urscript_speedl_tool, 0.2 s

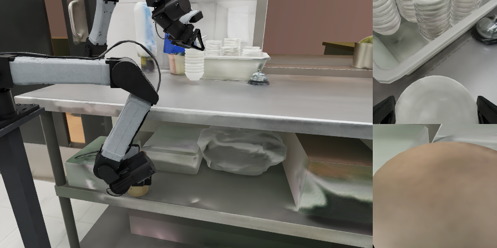R -186 464 733, -3 36 93, 100 3 2, 98. L 32 61 949, 65 59 48, 59 1 -81, 73. Camera 557, 0 37 93, 100 0 0

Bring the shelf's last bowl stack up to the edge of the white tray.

speedl(in_tool([0.004, 0.002, 0.015, 0.02, 0.00, 0.00]), a=5) # right
rq_move(0) # right
speedl(in_tool([-0.005, 0.001, 0.002, 0.00, 0.00, 0.00]), a=5) # left
rq_move(171) # left
